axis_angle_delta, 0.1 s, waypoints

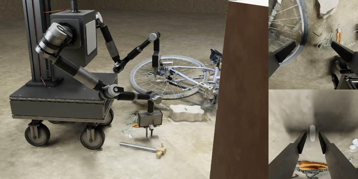R 444 21 22, -3 10 -99, -94 -35 0, 26. L 467 421 318, 1 2 -100, -8 -100 -2, 79. Camera 535 -1711 970, -10 93 -34, 99 11 0

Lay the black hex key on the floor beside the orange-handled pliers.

right position: 0.1 -0.8 3.0; rotation: 0.26 -0.46 -0.85 0.5; gripper: 2.7
left position: -0.6 -0.2 -2.7; rotation: 0.00 0.04 -1.00 13.5; gripper: 7.0
